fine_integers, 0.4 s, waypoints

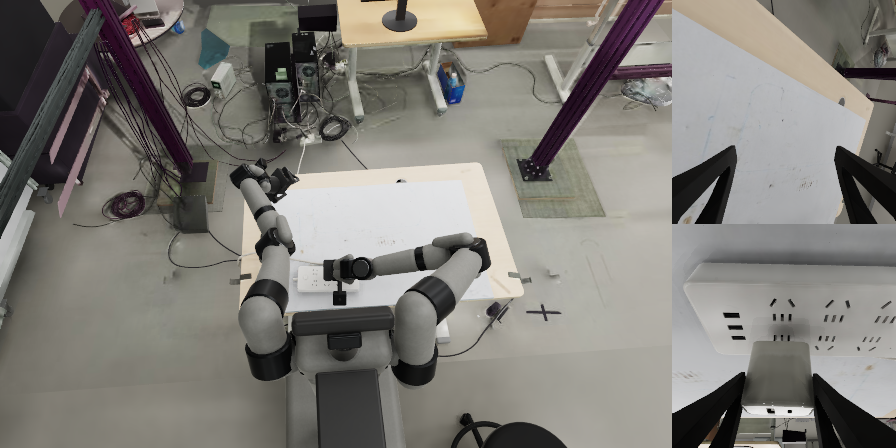R 331 -9 85, 38 -1 -92, 5 100 1, 47. L 626 148 171, 43 -54 -72, 30 -67 68, 73. Camera -198 16 1300, 50 -2 -86, -5 -100 -1
33054,-938,8484,666,27501,-57,4706,62553,14776,17089,23451,5924,4066,7303

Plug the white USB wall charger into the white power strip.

33018,-868,7532,599,27474,-99,187,62563,14764,17103,23438,5922,4070,7394
